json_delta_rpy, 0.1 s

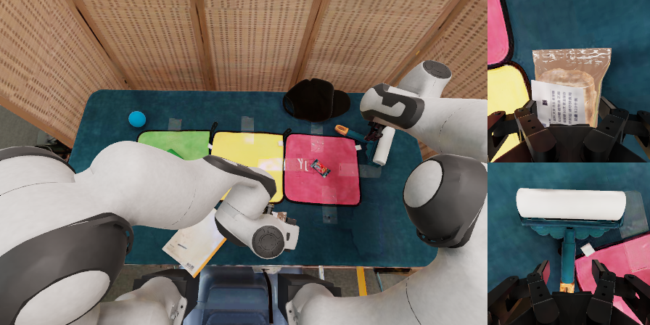R 602 -473 83, 1 0 -100, -93 35 -1, 57. L 256 -87 30, 23 -6 -97, -95 19 -24, 74. Camera 159 -14 879, 35 1 -94, 4 -100 0

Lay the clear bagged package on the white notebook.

{"left": {"position": {"x": -0.9, "y": 11.3, "z": 8.3}, "rotation": {"roll": 0.1, "pitch": -0.1, "yaw": 6.4}, "grip": 0.40}}
